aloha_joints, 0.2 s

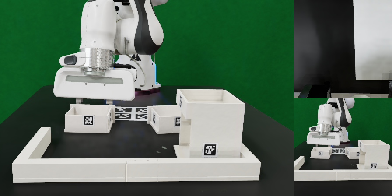R joints -39 29 20 -163 17 206 12, 339 -124 20, 23 -5 -97, 11 99 -2, 39. Camera 1107 -76 242, -97 11 -23, 10 99 3
[-0.673, 0.513, 0.343, -2.843, 0.291, 3.596, 0.207, 0.49]

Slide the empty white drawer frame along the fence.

[-0.721, 0.379, 0.387, -2.918, 0.260, 3.531, 0.239, 0.50]
